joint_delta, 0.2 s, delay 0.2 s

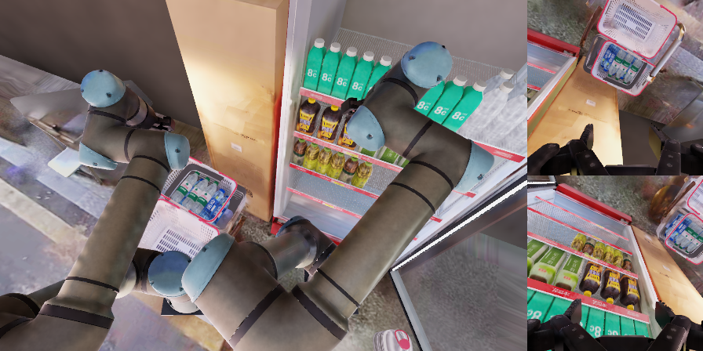R joints 45 -127 110 -95 -71 -40, 370 -287 430, 48 0 -88, 0 100 0, 87. L joints 80 -120 122 -118 -86 -6, 404 312 332, 44 0 -90, 4 100 2, 68. Camera -189 -9 1009, 53 -1 -85, 0 -100 0

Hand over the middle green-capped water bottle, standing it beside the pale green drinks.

L555657572318462599501
